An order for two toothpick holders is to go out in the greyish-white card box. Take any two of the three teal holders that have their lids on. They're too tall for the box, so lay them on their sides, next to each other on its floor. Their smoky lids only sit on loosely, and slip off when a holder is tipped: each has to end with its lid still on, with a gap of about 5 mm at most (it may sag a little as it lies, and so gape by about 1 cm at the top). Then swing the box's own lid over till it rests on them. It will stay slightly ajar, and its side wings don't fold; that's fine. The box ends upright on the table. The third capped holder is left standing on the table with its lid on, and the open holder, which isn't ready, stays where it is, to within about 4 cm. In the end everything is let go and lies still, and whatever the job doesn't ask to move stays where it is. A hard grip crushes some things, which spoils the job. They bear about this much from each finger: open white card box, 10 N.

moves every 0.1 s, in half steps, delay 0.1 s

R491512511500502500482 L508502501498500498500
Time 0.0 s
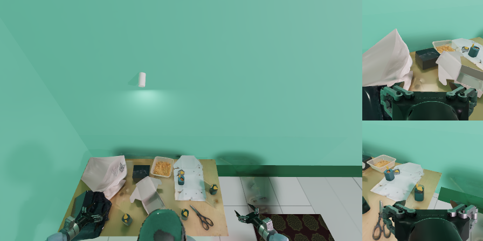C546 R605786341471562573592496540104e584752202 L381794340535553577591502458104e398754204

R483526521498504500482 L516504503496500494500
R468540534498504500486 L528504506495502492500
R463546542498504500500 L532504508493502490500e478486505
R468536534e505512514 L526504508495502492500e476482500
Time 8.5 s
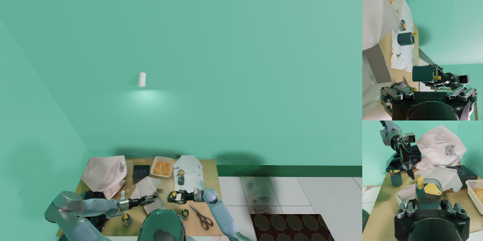C546 R488814364414549512513499599056e593774272 L470810355592522532525403495104e368709312

R480494499502494502490 L500504500
R480494497502492502490
R478492499502492502490
R484494499502494502490
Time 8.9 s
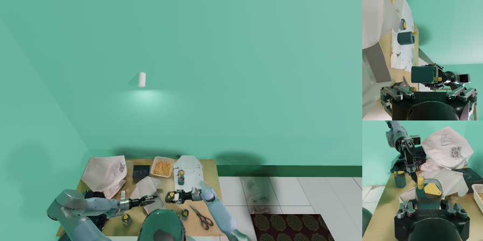C546 R484813363413548507507498600056e591775275 L470810355592522531524403496104e369709314

R486494499502494502490
R486496499 Le509494513
R486494501504496500490 Le511494515
R486494499502494500490
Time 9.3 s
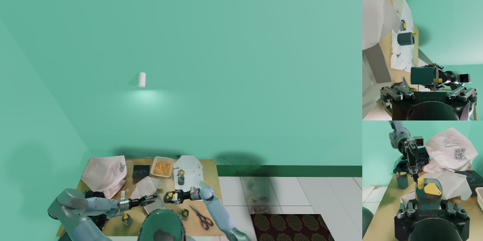C546 R482813362412548504504498600056e590775277 L470810355592522532524403496104e370708314

R488492501
R494494504
hold
hold
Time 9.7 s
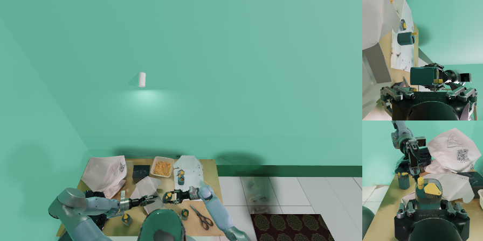C546 R480812362412548503502498600056e589775278 L470810355592522531525403496104e370708315

hold
hold
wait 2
L521506509
L545514519
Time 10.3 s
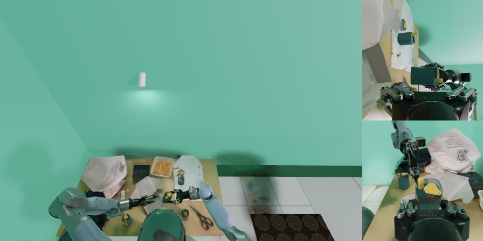C546 R480812362412548503501497600056e589775278 L471810356592522532525403496104e371708316

L561518520
L563522520
L557520516
L553516511
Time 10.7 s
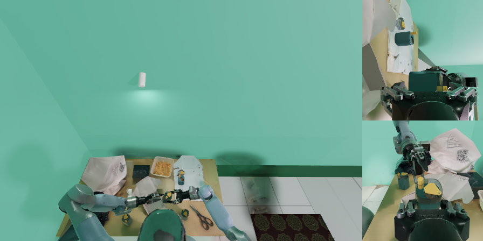C546 R480812362412548503501497600056e589775278 L482813360592522532524403495104e377712322

L536512508
L526508506
L510508503500500500460
L504504498500500500460
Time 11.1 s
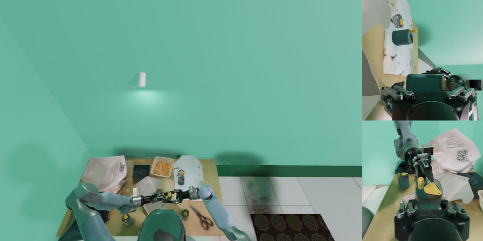C546 R480812362412547503501497600056e589775278 L488815362592522531524403495100e381715325

L500502498500500500460
L500500498500500500460
L500500498500500500460
L500500498500500500460
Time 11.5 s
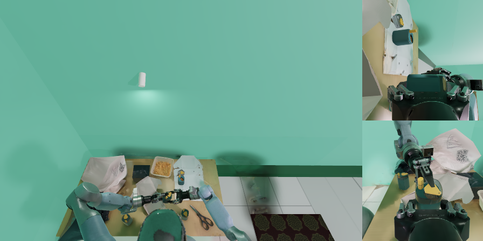C546 R480812362412547503502497600056e589775278 L489816362592522532524403495086e381716325

R500500498500500500531
R500500498500500500531
R500502498500500500528
R502502500500500500512
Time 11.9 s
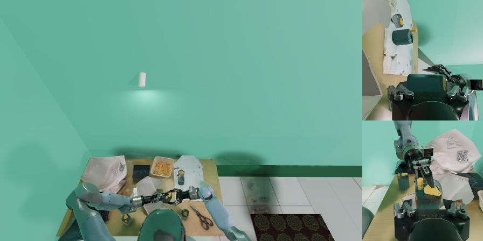C546 R480812362412547503501497600079e589775278 L489816362592522531524403495086e381716325

hold
hold
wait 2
R520492497
R542482497
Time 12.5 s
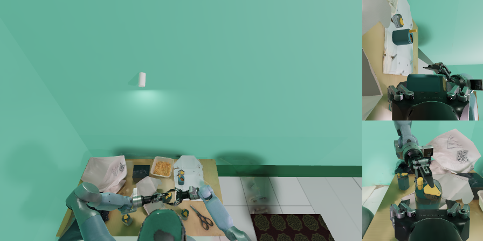C546 R481812362412547503501497600085e590775278 L489816362592522532524403495086e381715325

R562476498 L496504500503504508490
R568474496502502498500 L492508499509510517490
R563478494 L490504503511512517490
R559494482500508494500 L490506503511514519490
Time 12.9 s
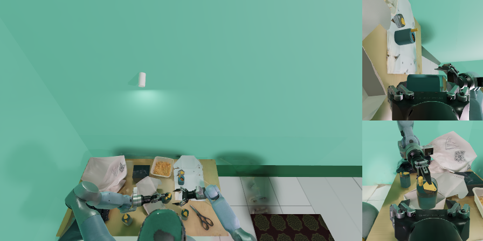C546 R492807361412548503502497600085e597771274 L487817361592527528531405491086e381713326

R560510470499512492500 L488510501511514521490
R556516464497512492500 L490506503511512519490
R550520463499512490500 L488506503511514519490
R551524459499514490500e524474431 L488506501513516521490
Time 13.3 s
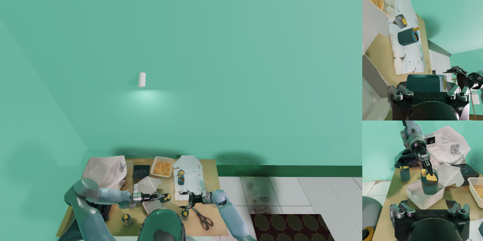C546 R504809356415552510510498599085e604765264 L485820361590538522542412480086e382706328

R547526457497514490500e520476433 L490506503511514521490
R549528459497514490500 L490506501511512521490
R553528459499514488500 L488508501513514521490
R549526459499514488500 L488506501511514519490
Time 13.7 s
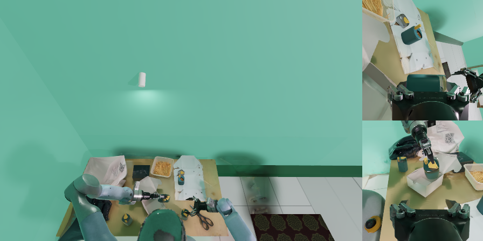C546 R514815348421559517520498598085e609759251 L482823361585550517553421469086e385700330

R547526459499512490500 L488506503511514521490
R551528457497514490500 L488508501513514521490
R551528459497514490500 L490506501511514519490e510474505
R542522463499512490500 L486510499513516523490e516470507
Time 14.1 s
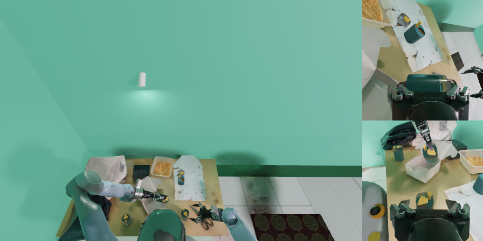C546 R524821340428565524530498595085e613751241 L479825361578561514560432457086e388693332

R540520466499510490500 L484510503516520529490
R523512479498506494500 L494502502509514519490
R508504493e497500488 L492504501509512517490
R500498502 L480514501512516525490
